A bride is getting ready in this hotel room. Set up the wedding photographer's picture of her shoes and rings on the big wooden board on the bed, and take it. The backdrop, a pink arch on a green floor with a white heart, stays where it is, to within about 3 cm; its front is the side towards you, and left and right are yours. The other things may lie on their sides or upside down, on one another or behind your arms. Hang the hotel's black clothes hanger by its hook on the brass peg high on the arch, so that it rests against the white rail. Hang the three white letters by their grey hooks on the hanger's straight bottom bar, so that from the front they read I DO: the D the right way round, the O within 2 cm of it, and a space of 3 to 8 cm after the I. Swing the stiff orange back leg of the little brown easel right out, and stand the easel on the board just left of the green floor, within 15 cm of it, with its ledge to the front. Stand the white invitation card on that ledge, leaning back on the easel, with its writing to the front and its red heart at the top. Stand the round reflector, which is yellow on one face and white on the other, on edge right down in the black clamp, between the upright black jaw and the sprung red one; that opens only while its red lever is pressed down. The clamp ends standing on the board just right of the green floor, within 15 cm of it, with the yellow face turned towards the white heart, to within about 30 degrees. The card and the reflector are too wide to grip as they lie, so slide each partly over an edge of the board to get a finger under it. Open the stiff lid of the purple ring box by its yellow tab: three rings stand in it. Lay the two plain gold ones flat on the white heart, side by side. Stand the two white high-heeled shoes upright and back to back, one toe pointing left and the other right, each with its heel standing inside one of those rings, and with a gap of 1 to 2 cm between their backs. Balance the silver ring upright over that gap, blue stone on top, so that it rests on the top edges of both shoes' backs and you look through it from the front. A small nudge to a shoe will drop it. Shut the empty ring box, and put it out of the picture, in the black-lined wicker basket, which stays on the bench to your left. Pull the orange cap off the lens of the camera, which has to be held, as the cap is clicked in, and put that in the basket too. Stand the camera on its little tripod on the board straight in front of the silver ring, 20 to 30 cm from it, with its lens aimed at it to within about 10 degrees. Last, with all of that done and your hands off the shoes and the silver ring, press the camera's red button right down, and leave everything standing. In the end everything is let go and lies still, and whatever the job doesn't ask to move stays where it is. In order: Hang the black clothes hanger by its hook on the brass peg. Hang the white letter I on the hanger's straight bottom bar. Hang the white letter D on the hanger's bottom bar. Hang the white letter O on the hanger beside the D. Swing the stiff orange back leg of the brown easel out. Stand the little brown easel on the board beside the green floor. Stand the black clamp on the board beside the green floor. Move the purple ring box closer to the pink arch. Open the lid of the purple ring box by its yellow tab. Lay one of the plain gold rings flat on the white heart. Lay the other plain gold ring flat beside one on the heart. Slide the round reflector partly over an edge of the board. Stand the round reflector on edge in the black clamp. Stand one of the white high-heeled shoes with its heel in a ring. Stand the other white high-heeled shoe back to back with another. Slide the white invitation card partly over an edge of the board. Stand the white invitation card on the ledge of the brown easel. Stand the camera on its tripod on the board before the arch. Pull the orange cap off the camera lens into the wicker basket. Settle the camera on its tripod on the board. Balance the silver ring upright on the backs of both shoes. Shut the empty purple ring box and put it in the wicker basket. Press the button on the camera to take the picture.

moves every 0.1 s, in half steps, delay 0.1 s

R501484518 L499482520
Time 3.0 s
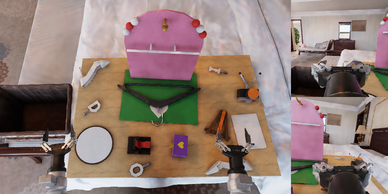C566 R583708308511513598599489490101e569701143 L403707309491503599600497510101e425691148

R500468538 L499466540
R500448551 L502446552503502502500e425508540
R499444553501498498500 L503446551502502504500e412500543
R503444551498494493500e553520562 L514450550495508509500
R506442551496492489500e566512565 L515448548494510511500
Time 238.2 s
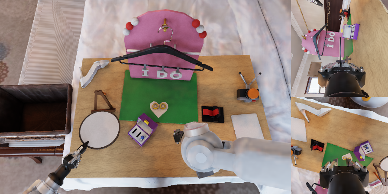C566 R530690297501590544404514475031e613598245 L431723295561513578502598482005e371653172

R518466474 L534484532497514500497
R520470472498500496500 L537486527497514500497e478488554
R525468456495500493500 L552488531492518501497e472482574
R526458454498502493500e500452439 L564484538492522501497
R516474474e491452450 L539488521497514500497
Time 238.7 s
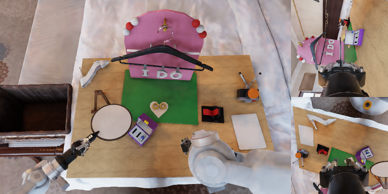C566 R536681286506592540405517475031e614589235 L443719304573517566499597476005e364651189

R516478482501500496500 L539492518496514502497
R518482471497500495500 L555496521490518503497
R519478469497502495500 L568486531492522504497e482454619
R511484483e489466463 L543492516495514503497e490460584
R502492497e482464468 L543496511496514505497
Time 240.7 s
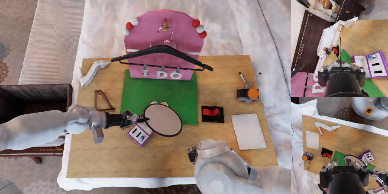C566 R540675279511592538405521476031e609574219 L497713315588547510460583460005e384613268

L568488501495518519497e560470543
L558488500496516518497e551478535
L561482497496516518497
L562486493494518523497
L552482498498514516497
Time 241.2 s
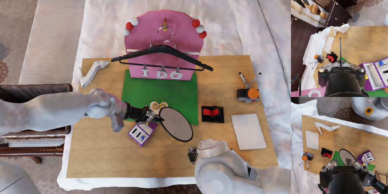C566 R540675279511592538405521476031e609574219 L513711313578562493440571462005e400604278

Re495492493 L548480497498514519497e559470519
Re493492492 L551480487495516529497e575464518
L545472498499512517497
L537472496499510517497
L535474485495510529497
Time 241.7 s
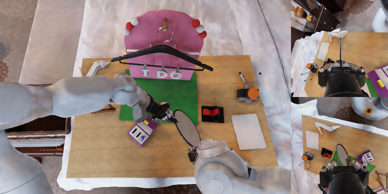C566 R540675279511592538405521476031e608573218 L524707309563575480424556468005e418595284

L549452477497514533497e580460502
L540450478498514532497e563478501
L527464491499506517497
L521470493500504513497
L510472490498504516497e520502503
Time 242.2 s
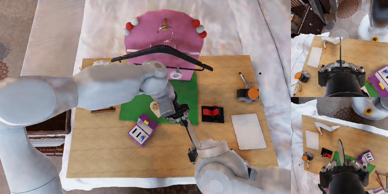C566 R540675279510592538405521476031e608573218 L532698302541587471410533473005e433588284

L519466489499504514497e517508508
L517472491497502510497
L510484497501502506497
L506488502501502506497
L504486501499500507497e500516510
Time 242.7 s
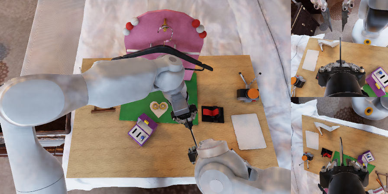C566 R540675279510592538405521476031e608573218 L535693299530590467406523476005e438588285

L508484499501500506497e496520512
L508484496499500504497
L507486498499502504497
L507486498501502506497
L504488501e498514509
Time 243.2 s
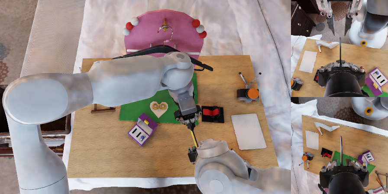C566 R540675279510592538405521476031e608573218 L536690297524591466404516477005e440590286

L503492505e490518510
L503498505
L499498507
L499498507
L499498507
L499498504
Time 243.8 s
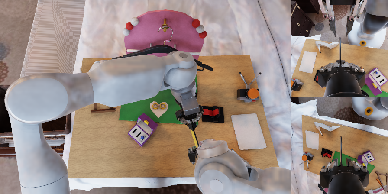C566 R540675279510592538405521476031e608573218 L537689297523591466404516478005e440592287

hold
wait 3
R502516504503498502500
R504534511506496502500
R507550508505496504500
R507552508503496505500
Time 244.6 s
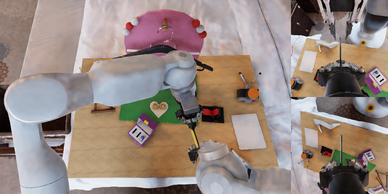C566 R541679281509590542406521475031e610575220 L536689297523591466404516477005e440592287

R506542502501498506500e525538520
R503534502
R501528506502500501500
R501526506
R502522501
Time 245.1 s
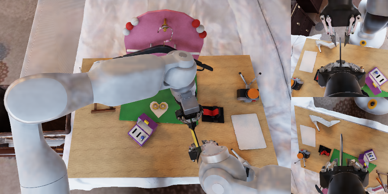C566 R542687284506589545405519474031e613581225 L536689297523591467404516477005e440592287

R502514501
R500512503
R499514504e507514511
R501516506e506516512
R501514506
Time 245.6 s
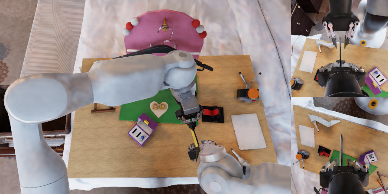C566 R542691285506589544406520473031e613583228 L536689297523591467404516477005e440592287

R500508503500500503469
R500504500499500502469
R501502498499500502481
hold
hold
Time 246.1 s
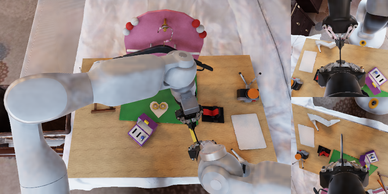C566 R542692286505589545406519473005e614584229 L536689297523591466404515477005e440592287

hold
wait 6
L502500501500500500516
L502500501500500500516
L502500501500498500513
R503498502
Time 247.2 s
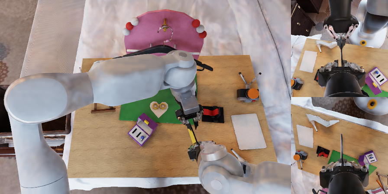C566 R542693285504590544406518473004e615585228 L537688297523591467404516477018e440592287

R502496504
R502496504
R502498504
R500498503 L493492502
L492482507
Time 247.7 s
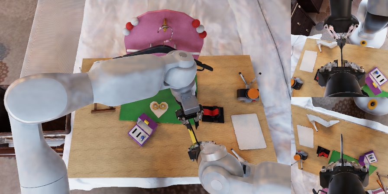C566 R542693285505590544406518473004e615585228 L536688297523591467404516477020e439592287

L492464514
L489452520e479504501
L487440526e476504499
L487438526
L487444523
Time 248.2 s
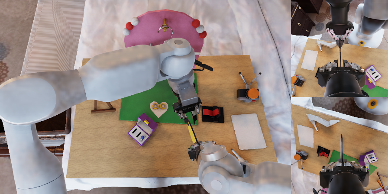C566 R542693285505590544406518473004e614585228 L533678300522591466404515477020e436591286

L488450521
L494472513
L501490508
hold
hold
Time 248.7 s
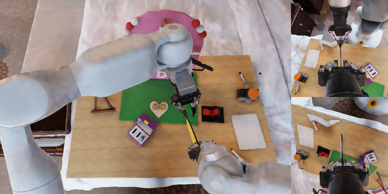C566 R542693285505590544406518473004e615585228 L531670303523591467404516477020e434589285

hold
R519490518503506502496 L505510507496492499500
R537482534509510505496 L513520513492484497500
R549480544509514507496 L515530520492478497500
R552484544508514509496 L515532522491474498500
R546486542508512509496 L512528520491478498500
R546492539508512509496 L513534523492478497481
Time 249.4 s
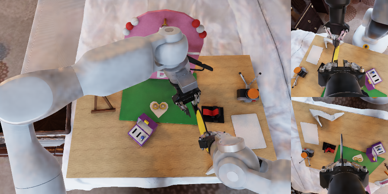C566 R551688295505586551403516482004e622591220 L535675307530589465409516461020e434593287

R550496543509512507496 L516538525492476497481
R552498544507512508496e534552471 L514540524490476497489
R553506542507512508496e531554474 L519542525490474497500
R555508546508512509496 L519546528491474498500
R552514541508512509496 L516548525491476498500e494546518
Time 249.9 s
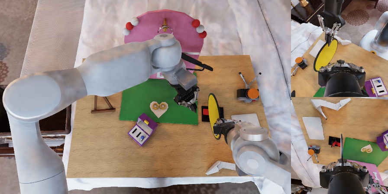C566 R564686307505581558401511493004e630602213 L540684312541585466420515441000e434599290

R553518542508514509496 L519552525491476498500e494554521
R553524542507514511496 L524552527491474495500
R547524537507512508496 L521546525491476495500
R540524530505510507496 L520550526491476495500
R534524527505508507496 L521560532490472497500
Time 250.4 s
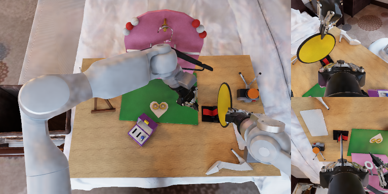C566 R576689319506576564400505504004e633610209 L546696318551581470436512424000e434610294

R531522522505508507496 L516554525491476498500e497554513
R515516507 L518554522491478498500e497558513
R504508498 L524554527491474495500
R500504497 L519552525492476497500
R500504497 L519552521491476498500
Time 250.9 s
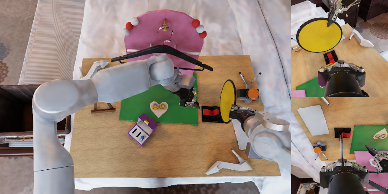C566 R581692323507575566400502508004e634612208 L551710325559577476455507411000e434623297

R500504497 L524556524490474497500
R500504497 L518552519492478497500e501560506
R500504497 L513544516492480497500e496556502
R500504497 L515536517492482497500
L510536516494484498500
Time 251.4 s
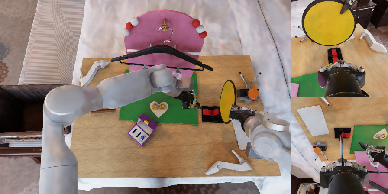C566 R581692322506575566400501508004e634612208 L556722330565574483474501404000e435634298

L510528513496486499500
L507518508496492499500
L506512505498494499500e498526499
L505514507498492499500e494526498
L505516504497492498500
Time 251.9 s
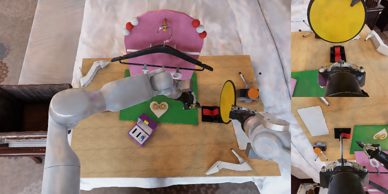C566 R581693322506575566400501508004e634613208 L558728332567573487483498402000e436640298

L503514505498494499500
L504512508498492499500
L504512508497492500500
L502510504
L503504502
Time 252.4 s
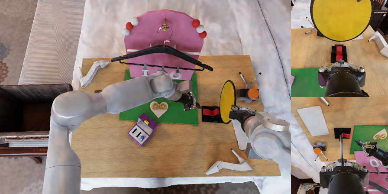C566 R581693322506575566400501508004e634613208 L559731333569572489488495401000e436644298

Le498510499
Le497510498
hold
L498502503
L498502503
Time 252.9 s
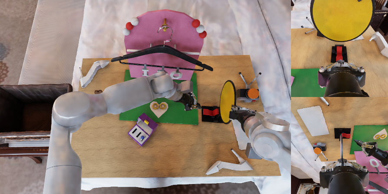C566 R581693322506575566400501508004e634613208 L559731333569572489489495401000e436645298

hold
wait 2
R499504502 L508510499
R500508503 L518518499
R501512506498502499496 L531526496
R501514508 L534528499
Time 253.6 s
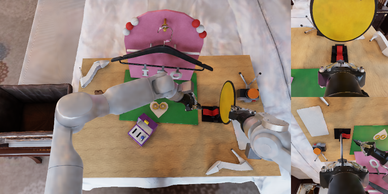C566 R581694322506575566400501508004e634613209 L561734334569572489489495401000e438647298

R501510506 L521520499
R501510506 L513520500501498498500e508526496
R501512508500502500496 L510524503e507530495
R501510506 L510516497
R500508503 L506510499
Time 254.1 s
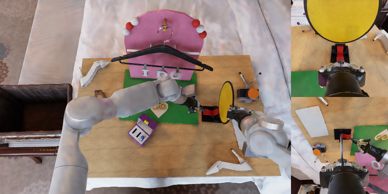C566 R581697324507575565400502509004e633612212 L565740333569572490490496401000e442652297

R501506506 L504512501
R502506504 L503514500
R502502504 L498516499
L497518498
L495520496
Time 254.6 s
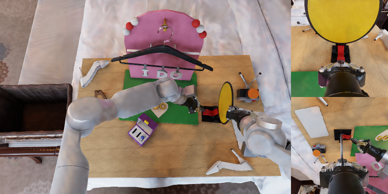C566 R581698324507576565400502509004e633612213 L566741334570571490490496401000e443654297

L495520496e499522494
L495522496e499524494
L498516496
L499510494
L499506494
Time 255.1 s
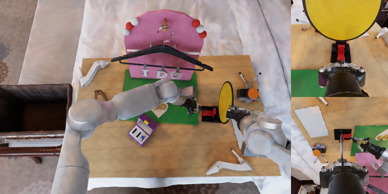C566 R581698324507576565400502509004e633612213 L565744334570571490490496401000e443657296

L499506494
L499506494
L499506494
L498506496
L498506496
L499506494
R498506499502502501496 L501504496
R497512498 L500504497
R498510496 L500504497
R500510497 L501504496
R500512497 L500504497
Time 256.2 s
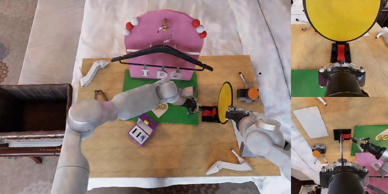C566 R580700324508575566401501510004e633612213 L565744334570571490490496401000e443657296

R500514497 L500504497
R500514497 L500504497
R498514499 L500504497
R498512499 L500504497
R501512498 L500504497
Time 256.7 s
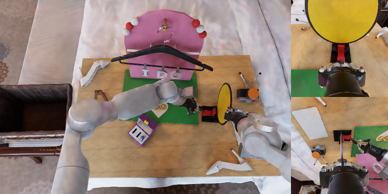C566 R580702324508575566401501510004e633613214 L565744334570571490490496401000e443657296

R503514500 L500504497
R503512500 L500504497
R501512498 L500504497
R503514500 L500504497
R501514498 L500504497
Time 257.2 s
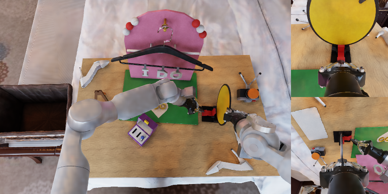C566 R581705324508575566401501510004e633613215 L565744334570571490490496401000e443657296

R503512500 L500504497
R503512500 L500504497
R503512500 L500504497
R501512498 L500504497
R501514498 L500504497
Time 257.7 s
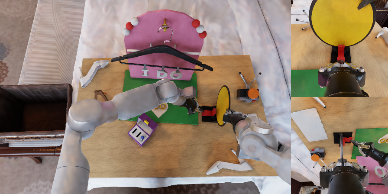C566 R581708324508575566401501510004e633614216 L565744334570571490490496401000e443657296

R501512498 L500504497
R501506498 L500504497
R502504501 L500504497
R502504501 L500504497
R501504498 L500504497
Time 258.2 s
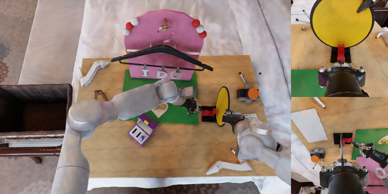C566 R581710324507575566401501510004e633614217 L565744334570571490490496401000e443657296

R501504498 L500504497
R501506498 L500504497
R501506498 L500504497
R501506498 L500504497
R502504501 L500504497
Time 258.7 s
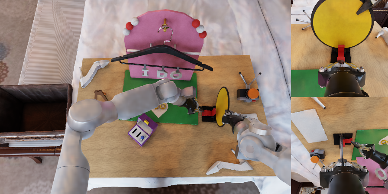C566 R581711324507575566401501510004e633614217 L565744334570571490490496401000e443657296

R500504500 L500504497
R501504498e503510500 L500504497
R501506498e503512500 L500504497
R503504500 L500504497
R500500500 L500504497
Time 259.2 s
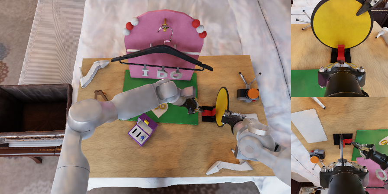C566 R581712324508575566401501510004e633615217 L565744334570571490490496401000e443657296

L500504497
L500504497
L500504497
L501498496
L501492496
L502484497
L504476498
L498466499
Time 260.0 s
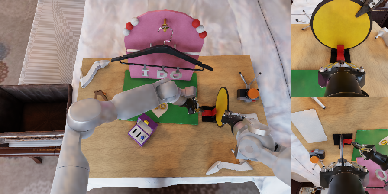C566 R581712324508575566401501510004e633615218 L565743334569572490490496401000e442656296

L490462500
R500500500500500500526 L475448506
R500500500500500500526 L467436509e452478500
R499490492500500500521 L467438509e456480498
R498478483500500500506 L475446506
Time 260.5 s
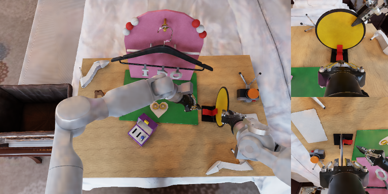C566 R581711324508575566401501510026e633615217 L559734334568572490490495401000e435652296

R496464473 L489466501
R495460471 L500480503
R494464475 L504488501
R495474483 L505490504
R496478486 L505490504
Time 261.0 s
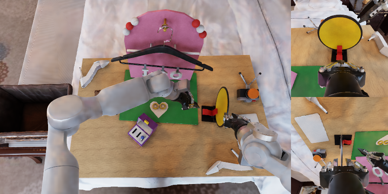C566 R580704318508575565401502510029e635616210 L556730334569572490490496401000e431650296

R497480485 L503488502
R497482488 L503490502
R497484490 L502494501
R499486492
R497486490
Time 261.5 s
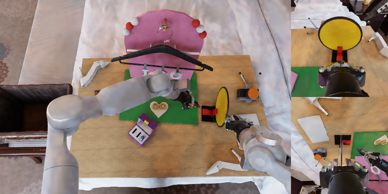C566 R580700315508575565401501510029e635617205 L557728334569572490490496401000e431649296

R497486490 Le503488502
R498488493 Le503486502
R500494497e502512491 L499504502
L501504498
hold
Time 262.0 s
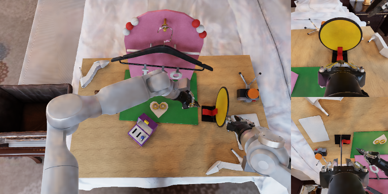C566 R579698313508575566401501510029e636619203 L557728334569571490490496401000e431648296

hold
hold
hold
hold
hold
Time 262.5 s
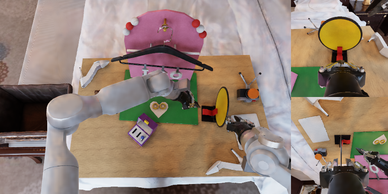C566 R579698313508575566401501510029e636620202 L557728334569571490490496401000e431648297

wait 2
R506502505500490500500
R514504511500482497500
R526508516500476497500
R528510517498470499500
R534516509498470499517
R533516506500468497517
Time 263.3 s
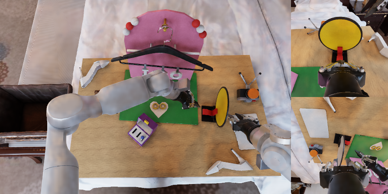C566 R582700316494575565401504486032e637625195 L557728334569571490490496401000e431648297

R531522496498468499512
R532524492498468499500
R528528484498468499500
R526530480497468498500
R522530472497466498500
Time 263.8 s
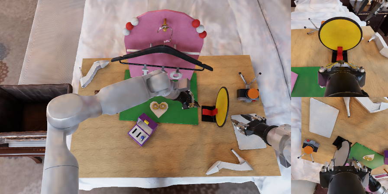C566 R588706313475576560411507454046e637632186 L557728334569571490490496401000e431648297

R523532467500466497500
R520534462498466499500
R516538454497466498500
R514540447498466496500
R510542442498466499500
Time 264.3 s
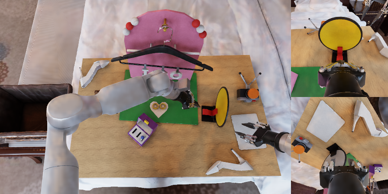C566 R592714304460578548432509427046e636635181 L557728334569571490490496401000e431648297

R507542439498466499500
R507540437497468498500
R504526457497480498500
R502526458498482499500
R496532443498474499500
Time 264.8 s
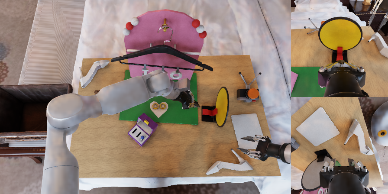C566 R593723290450580534455510411046e635638177 L557728334569571490490496401000e431648297

R500530449498478499500e497494490
R499524456498482499500e499490494
R499526453497482498500
R496524456496482499500
R495516468498486499500
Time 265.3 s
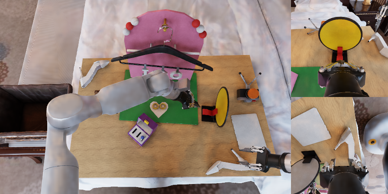C566 R592729278446581524473510404046e635638174 L557728334569571490490496401000e431648297

R499510482498492499500
R496508482499494502500
R496508482500492500500
R499510482498494499500
R498508483498494499500
